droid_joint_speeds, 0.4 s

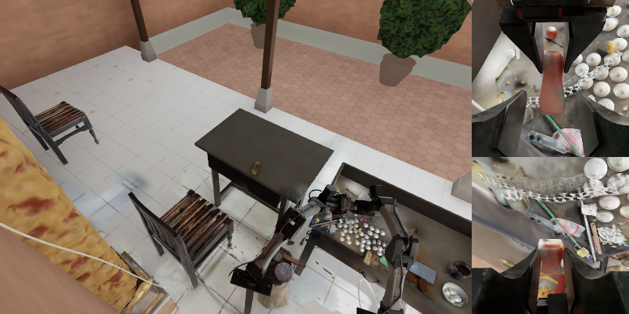R joints 11 131 122 -58 -7 93, 518 -149 120, 36 20 -91, -91 -13 -39, 26. L joints -31 135 109 1 38 42, 508 -98 131, 30 -90 -33, -90 -14 -42, 57. Camera -433 259 1379, 66 21 -72, 30 -95 0

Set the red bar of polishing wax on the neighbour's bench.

[0.00, 0.00, 0.00, 0.00, 0.00, 0.00, 1.00, 0.00, 0.01, 0.01, 0.01, 0.00, 0.00, 0.81]
